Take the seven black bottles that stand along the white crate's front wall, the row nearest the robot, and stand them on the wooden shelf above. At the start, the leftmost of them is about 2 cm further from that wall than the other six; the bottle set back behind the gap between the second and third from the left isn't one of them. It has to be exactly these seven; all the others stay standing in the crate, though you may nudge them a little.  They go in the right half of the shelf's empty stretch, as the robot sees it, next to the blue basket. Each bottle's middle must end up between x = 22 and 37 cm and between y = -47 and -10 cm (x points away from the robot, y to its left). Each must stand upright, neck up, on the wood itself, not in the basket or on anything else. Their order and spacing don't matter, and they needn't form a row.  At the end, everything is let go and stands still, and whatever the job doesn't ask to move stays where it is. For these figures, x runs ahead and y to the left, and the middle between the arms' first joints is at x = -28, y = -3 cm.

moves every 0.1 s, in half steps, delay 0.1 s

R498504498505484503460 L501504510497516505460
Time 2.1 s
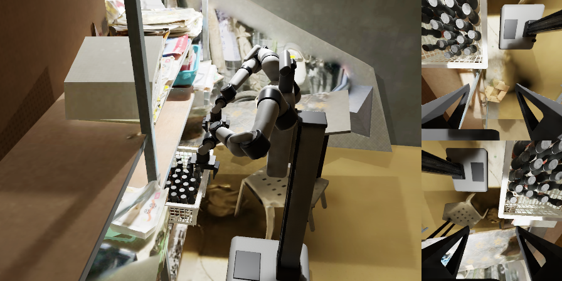C534 R504785678504600499401504512089e560696727 L487782591500600499599500485089e532694530

R499510494507466507460 L503506522493534509460
R503516492511452508464 L508510543492550511464
R497516492514446510485 L502510554490556516484
R495520491514440512500e490476487 L506518570488562518500e456492543
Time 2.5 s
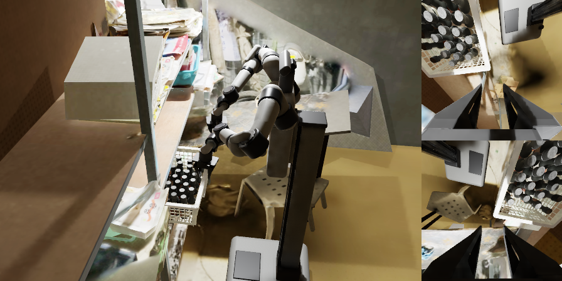C534 R503787679495600508402497482039e560694727 L488785596490599493590506458038e529694533

R490522489514436514500e488476486 L507522580487566520500e445492556
R482522488517430518500 L501518591487574524500
R476522487517428520500 L498516597488576526500
R488532488516428516500 L507526588485574522500
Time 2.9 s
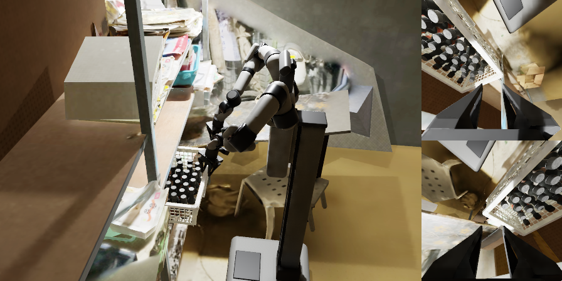C534 R500792678479597514422492438039e559691724 L490791611472596492560511420038e520695543

R488534490518430516500 L506526584485574520500
R484528488516434516500 L499526577485570520500
R486528486514436514500 L498528569487566520500
R487526492514444512500 L494534557488558516500
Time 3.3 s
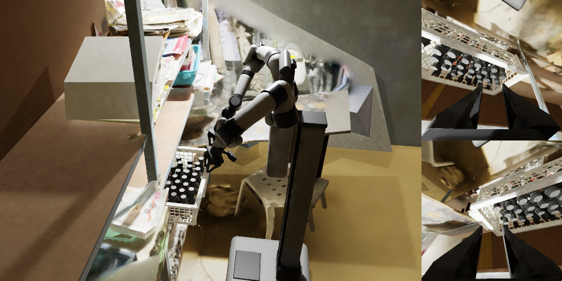C534 R497798677462592512459495409039e555691723 L491798625457590499515506401038e511697555

R489528493512450510500 L487536548488554514500
R485536492507466507500 L474540532492536511500
R483544494505478503500 L469544521495524507500
R481548493500490500500 L471546512498512502500
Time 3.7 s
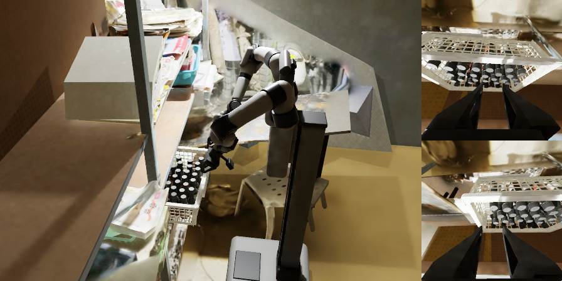C534 R492804678452587509483501401039e551694721 L485806631450587506488500401038e507700563

R484552490497496496500 L477544511
R484540490 L482532515e496536503
R490532489 L486524514e498530500
R501520490 L497514507
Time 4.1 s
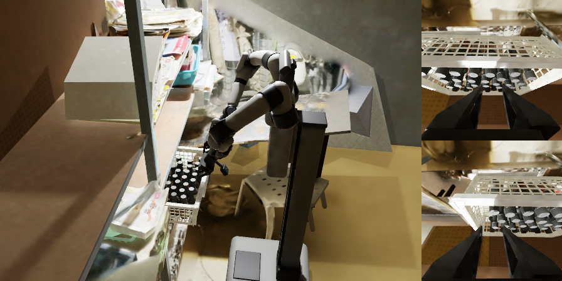C534 R487811679453588508485501401039e547699720 L480813632450587507487500401038e506706565

R505512489 L502506500
R507506489 L505500503
R507506491 L503498504
R507504491 L503498504
R507504491 L503500504
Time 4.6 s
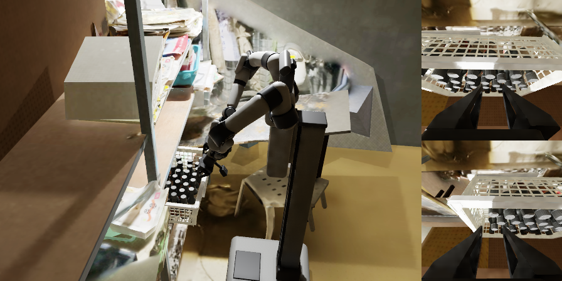C534 R488812678453588508485501401039e546700719 L480814632450587506486499401038e506707565

R505504493 L503498504
R503502495
hold
hold
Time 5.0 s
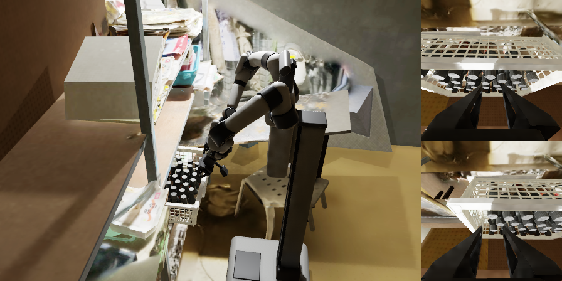C534 R488813678454588507485501401039e545701719 L480814632451587506486499401038e506708565

hold
R494516499 L490514503
R486530500 L481528509
R482546503 L471542512
R482550503 L472546514
R486544500 L478542513
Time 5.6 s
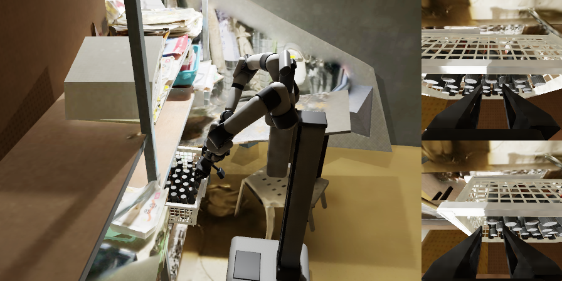C534 R485821678454589507485500401039e542706718 L475821634450587506486499401038e505712568

R488536498 L483534510
R490522499 L491520507
R494512501 L495512505
R500506500500498500462 L497504505502500500462
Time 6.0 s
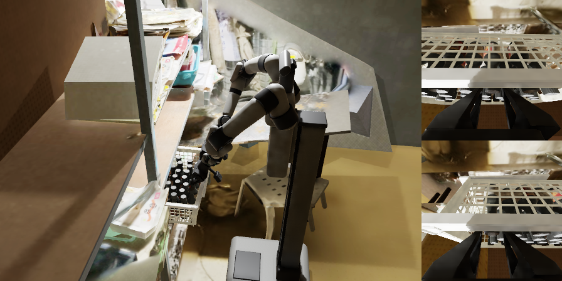C534 R483825678454588507485500401033e540710716 L473825634451587506486499401032e505716570

R500504500502498500462 L497502505500500500462
R502504502502500500474 L498500502500500500474
R503504504502500500475 L498500502500498500474
R502502502500498500475 L498500500500498500475
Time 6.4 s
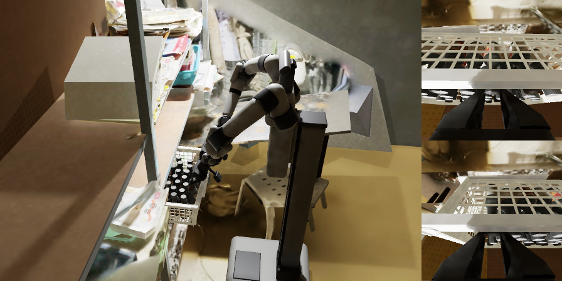C534 R483825678454588507485500401026e540710716 L473825635451587507485499401026e505716570

hold
R503502504
R501502504
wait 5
R501488506 L500488498
R499474510 L499474494
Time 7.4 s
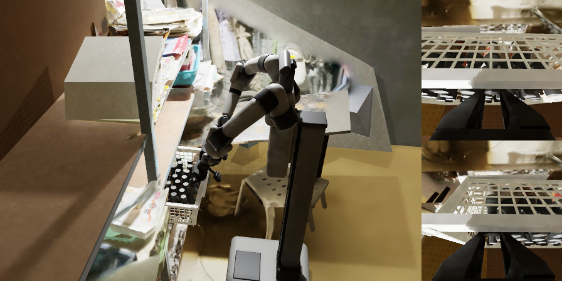C534 R482825678454588506486500401026e541709716 L473825635451587507485500401026e505715570

R497452508 L499454492
R495438509 L492444485
R491426505 L492436487
R495424505 L493434491
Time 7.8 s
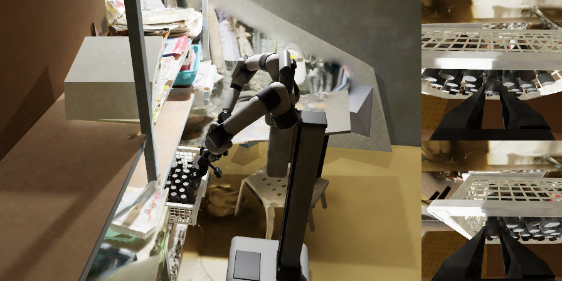C534 R483814678455589505487499401026e544701718 L473814635451587508485501401026e506707567

R497404505 L495416493
R497388505 L493400493
R491366509 L493380493
R493358511 L491368491
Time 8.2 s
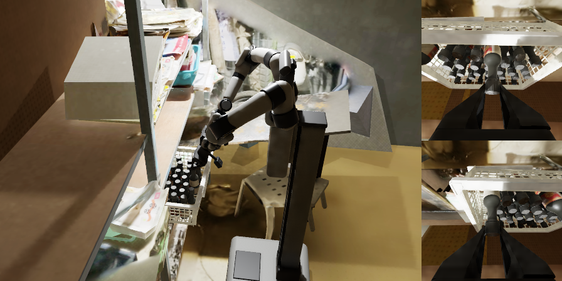C534 R484794679456590505487499401026e553687720 L474794635452587508485501401026e508693563

R492360542503502506490 L492370515
R489368564501502508490 L493376535
R490384596501504508490 L501388566
R491394606501504508490 L508400584
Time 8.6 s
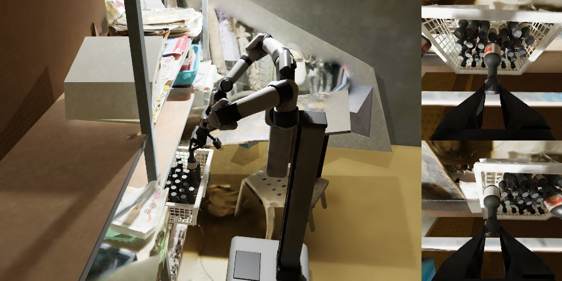C534 R484772692455589506487500401026e567675720 L472770645451587507487501401026e510681565

R492402612501504506490 L509412594
R490402613501502508490 L512414597
R490400611501500508490 L508414596
R492402610501500508490 L508414598
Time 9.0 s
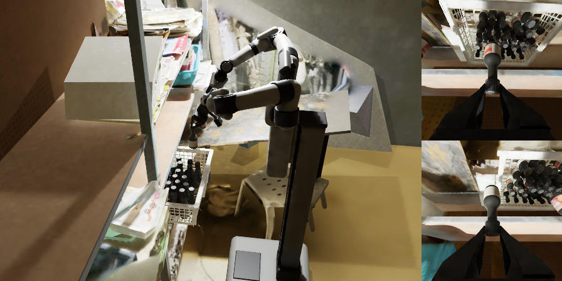C534 R484755715453588507486500401026e578670719 L473752664451587507487501401026e508677575

R490406611501502508490 L502420599
R487410607501502508490 L496424598
R468426600501500506490 L475444591
R452442592 L457462583
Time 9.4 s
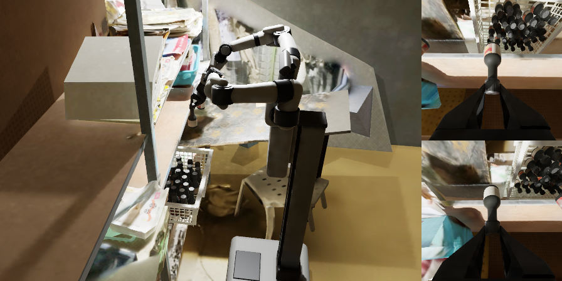C534 R480739738450586509484501401026e577669719 L469738683451587508486501401026e507677590

R430474563 L440494559
R424508537 L434514544
R425524515 L437526527
R428520508 L443524524
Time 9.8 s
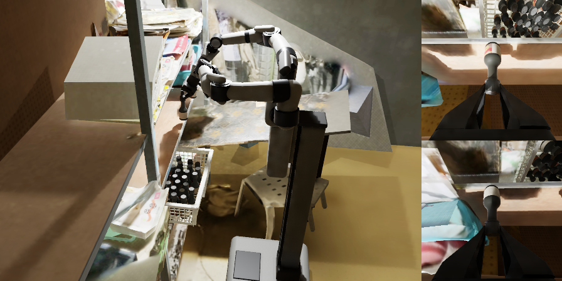C534 R468739748450586509484501401026e566671719 L456739690451587505488499401026e506680600

R441520500 L456520518
R449520497 L466522515
R469520492e477524507 L481524507
R481516493e493520509 L493524505
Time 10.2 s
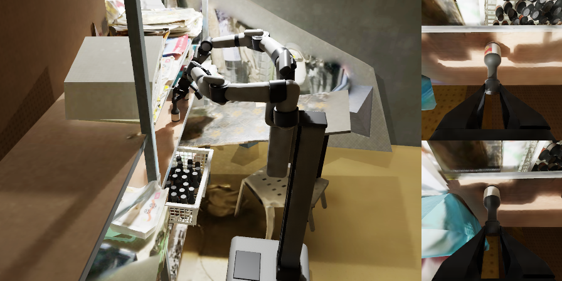C534 R459743749450586508485501401026e556675719 L449743692451587506488500401026e506684606

R495510495 L500514502
R503504504 L502506502
R501502504 L498502498
R503502504 L497502496
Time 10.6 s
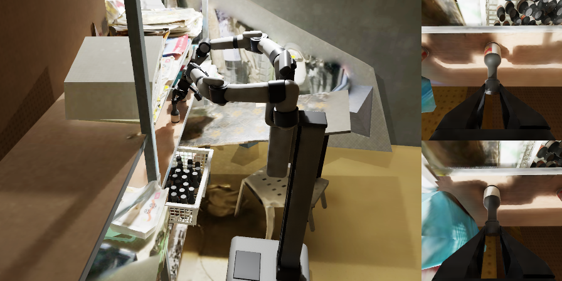C534 R458744747450586507486499401026e555677720 L449745693451587507487500401026e505685607

hold
hold
hold
hold
R500502500500500502514 L500502498500500502514
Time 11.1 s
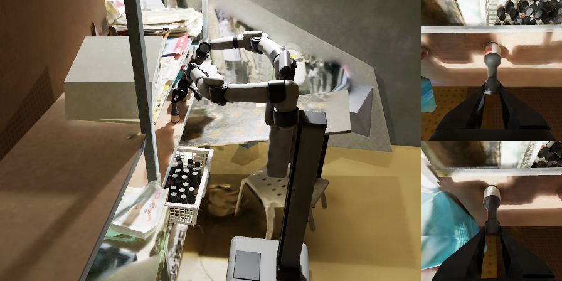C534 R458744748450586507486500401026e555677720 L449745693451587507486500401026e505685607

R500502500500500502514 L500502498500500502514
R500502500500500500513 L500502498500500500513
R497496496
R495492497
